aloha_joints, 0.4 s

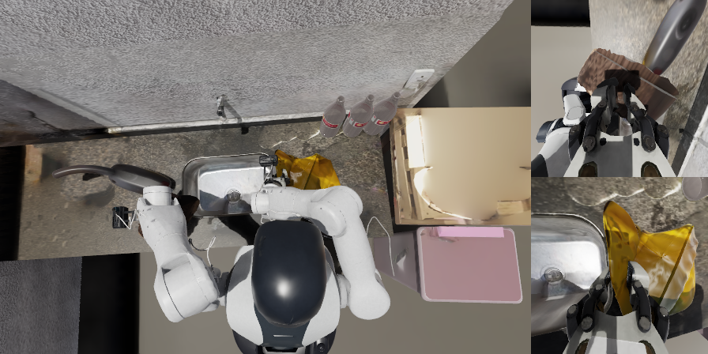R joints -135 109 133 -101 119 48 -25, 406 13 67, 57 -17 -80, 3 -98 22, 28. L joints 87 98 -60 -132 -148 40 -8, 223 467 251, -6 45 -89, 99 11 -1, 9. Camera 154 -5 1357, 18 6 -98, 2 -100 -6
[1.510, 1.713, -1.046, -2.304, -2.587, 0.692, -0.133, 0.08, -2.361, 1.909, 2.315, -1.758, 2.082, 0.843, -0.435, 0.23]

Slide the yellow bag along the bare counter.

[1.510, 1.713, -1.046, -2.304, -2.587, 0.692, -0.133, 0.00, -2.374, 1.907, 2.321, -1.762, 2.084, 0.837, -0.421, 0.00]
